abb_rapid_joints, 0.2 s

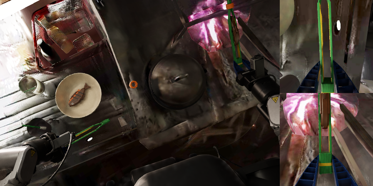R joints 15 -34 -18 -86 100 -28 39, 369 -501 14, 83 -2 -56, -1 -100 3, 28. L joints -9 62 -29 -93 -105 -58 -21, 283 309 -53, 6 -32 -94, -98 -19 0, 28. Camera 183 9 1001, 19 -7 -98, -32 -95 0
T_ROB_R: MoveAbsJ [15.1,-33.9,-18.0,-86.2,100.2,-28.1,38.7], vmax, fine, tool0;
T_ROB_R: g_MoveTo 28.2;
T_ROB_L: MoveAbsJ [-8.8,62.3,-28.6,-92.9,-105.1,-57.7,-21.4], vmax, fine, tool0;
T_ROB_L: g_MoveTo 27.9;

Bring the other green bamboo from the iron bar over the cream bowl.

T_ROB_R: MoveAbsJ [15.0,-33.9,-18.0,-86.2,100.3,-28.1,38.8], vmax, fine, tool0;
T_ROB_R: g_MoveTo 0.0;
T_ROB_L: MoveAbsJ [-9.3,60.9,-29.3,-90.8,-105.6,-57.0,-20.3], vmax, fine, tool0;
T_ROB_L: g_MoveTo 0.0;
